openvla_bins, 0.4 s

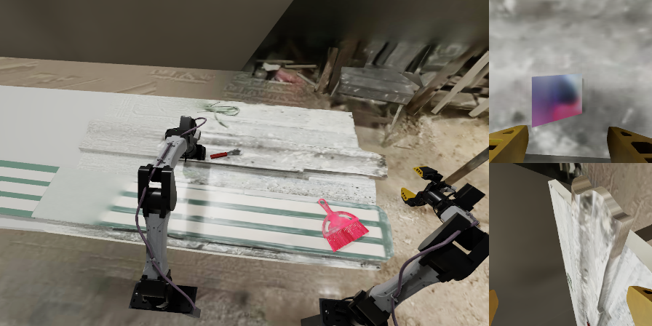R 629 64 968, -29 -56 78, -13 83 54, 90. L -223 -33 1127, 1 23 97, 100 7 -3, 55. Camera 951, 1 -56 -83

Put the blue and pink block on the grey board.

128 128 128 129 128 127 244 110 147 56 137 127 127 173
